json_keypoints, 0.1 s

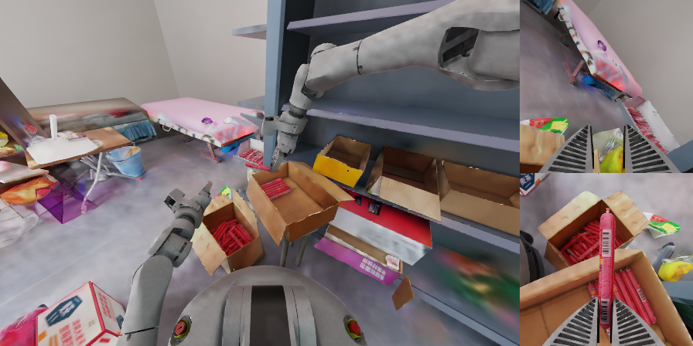R 591 -32 615, 10 26 -96, 99 -2 10, 15. L 583 258 521, 97 3 -24, 20 -64 74, 39. Base. Camera 38 24 987, 81 0 -58, 0 -100 0
{"right": {"points": [579.0, -62.7, 730.6, 573.7, -31.3, 613.6, 608.7, -32.1, 617.1]}, "left": {"points": [466.8, 254.4, 549.5, 589.2, 238.5, 543.0, 577.6, 276.6, 499.4]}, "base": [0.0, 0.0, 0.000]}

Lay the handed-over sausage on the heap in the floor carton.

{"right": {"points": [578.9, -37.0, 731.6, 580.0, 1.1, 617.0, 608.0, -1.3, 619.9]}, "left": {"points": [467.3, 255.1, 553.5, 589.8, 239.1, 547.6, 578.0, 278.1, 503.5]}, "base": [-0.1, 0.0, -0.001]}
